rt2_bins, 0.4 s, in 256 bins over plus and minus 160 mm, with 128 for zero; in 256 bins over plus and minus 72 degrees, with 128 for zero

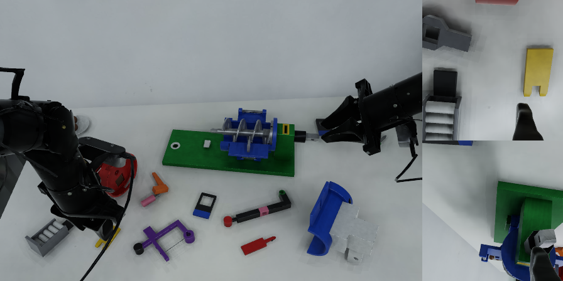R 442 -171 92, 22 70 -68, -98 15 -16, 23. L 280 231 57, 1 0 -100, -43 -90 0, 38. Camera -12 20 547, 69 4 -72, 0 -100 -5

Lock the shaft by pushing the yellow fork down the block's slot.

0 128 128 128 128 128 128 196 126 129 111 128 128 128 154
